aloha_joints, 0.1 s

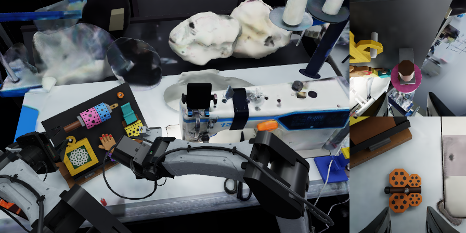R joints 59 114 81 -41 26 55, 285 121 62, 51 0 -86, 1 -100 0, 35. L joints 48 85 60 -36 60 -62, 322 352 196, 81 -39 -44, 56 27 79, 36. Camera -95 109 820, 58 -7 -81, -13 -99 0
[0.846, 1.475, 1.050, -0.628, 1.044, -1.088, 0.37, 1.032, 1.983, 1.421, -0.711, 0.451, 0.954, 0.35]

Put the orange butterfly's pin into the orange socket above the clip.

[0.846, 1.475, 1.050, -0.628, 1.043, -1.088, 0.37, 1.020, 1.999, 1.412, -0.676, 0.445, 0.943, 0.34]
